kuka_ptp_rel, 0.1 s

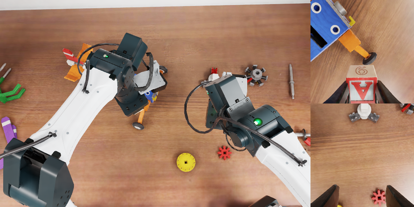R joints 28 71 60 -55 16 33, 271 -157 190, 48 -5 -88, -15 -99 -2, 50. L joints -26 102 87 -68 7 34, 312 72 155, 5 -16 -99, -88 -48 4, 29. Camera 24 20 904, 36 0 -93, -3 -100 -1

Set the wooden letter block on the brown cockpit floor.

R: GRIP(50.4)
L: PTP_REL {A1 0.94, A2 0.81, A3 1.39, A4 -0.36, A5 -0.14, A6 -0.85}
L: GRIP(0.0)
